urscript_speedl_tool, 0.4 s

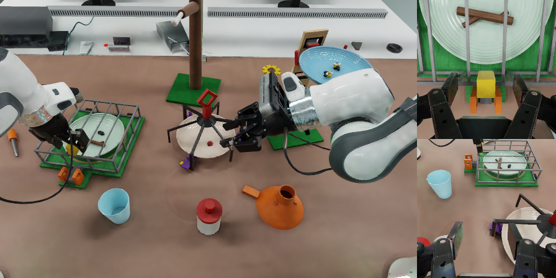R 60 510 447, -80 58 13, 14 -2 99, 52. L -379 625 487, 3 98 18, 99 0 -13, 67. Camera 728, 2 76 65, 100 -3 0

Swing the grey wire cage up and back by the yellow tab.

speedl(in_tool([0.003, -0.003, 0.001, 0.03, 0.02, 0.01]), a=5) # right
rq_move(98) # right
speedl(in_tool([0.002, 0.001, 0.003, 0.00, 0.00, 0.00]), a=5) # left
rq_move(229) # left
